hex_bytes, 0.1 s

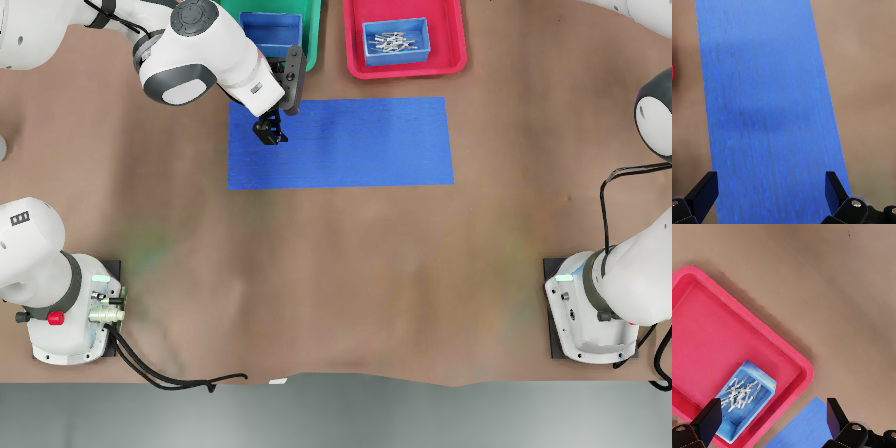R 253 1022 711, -2 100 -1, 71 1 -70, 87. L -109 1117 474, 31 95 -5, -14 -1 -99, 88. Camera 1257, -1 97 23, 100 1 0

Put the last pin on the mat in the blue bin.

8057FF7FC80080080000080080080080080080000B
